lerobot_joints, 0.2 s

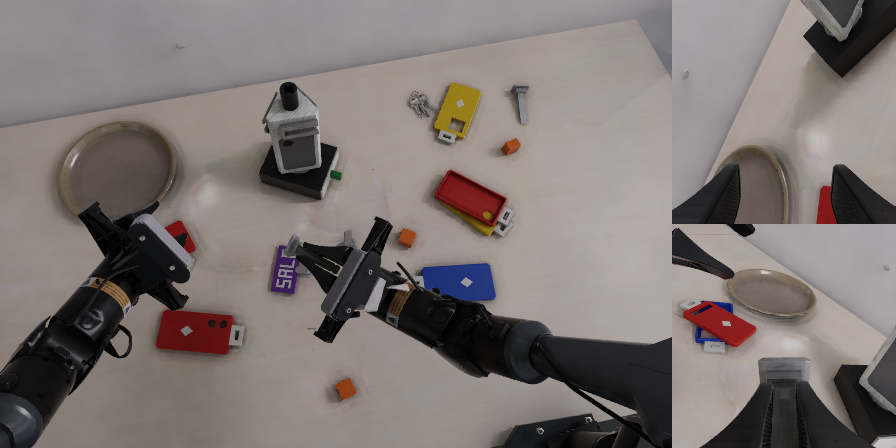R joints 35 100 -35 -2 -42 -14, 323 2 161, 69 66 -30, 73 -64 24, 11. L joints -10 94 -40 45 -21 16, 405 184 164, 78 -36 -51, -63 -39 -67, 49. Camera 116 11 764, 37 -8 -92, -21 -98 0
{"right_j1.pos": 35.0, "right_j2.pos": 100.3, "right_j3.pos": -35.5, "right_j4.pos": -1.6, "right_j5.pos": -41.6, "right_j6.pos": -13.7, "right_grip.pos": 12, "left_j1.pos": -10.1, "left_j2.pos": 94.2, "left_j3.pos": -40.4, "left_j4.pos": 45.3, "left_j5.pos": -20.9, "left_j6.pos": 15.6, "left_grip.pos": 50}

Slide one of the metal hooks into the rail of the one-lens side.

{"right_j1.pos": 36.1, "right_j2.pos": 102.1, "right_j3.pos": -36.7, "right_j4.pos": 9.1, "right_j5.pos": -45.3, "right_j6.pos": -16.5, "right_grip.pos": 0, "left_j1.pos": -11.6, "left_j2.pos": 97.0, "left_j3.pos": -47.2, "left_j4.pos": 35.3, "left_j5.pos": -9.7, "left_j6.pos": 19.2, "left_grip.pos": 50}
